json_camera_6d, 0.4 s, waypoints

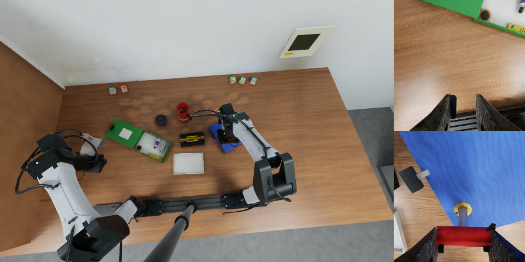R 147 48 836, 0 35 94, 100 -9 3, 48. L -394 127 683, 4 15 99, 99 11 -6, 26. Camera 896, -1 -34 -94
{"right": {"position": [0.147, 0.048, 0.836], "rotation": [-0.092, -0.934, 0.346, 0.996, -0.087, 0.031], "gripper": 0.048}, "left": {"position": [-0.394, 0.127, 0.683], "rotation": [0.118, -0.983, 0.140, 0.992, 0.112, -0.055], "gripper": 0.026}}

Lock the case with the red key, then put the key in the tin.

{"right": {"position": [0.145, 0.049, 0.838], "rotation": [0.202, -0.918, 0.340, 0.979, 0.189, -0.071], "gripper": 0.037}, "left": {"position": [-0.394, 0.127, 0.683], "rotation": [0.117, -0.983, 0.142, 0.992, 0.111, -0.055], "gripper": 0.026}}
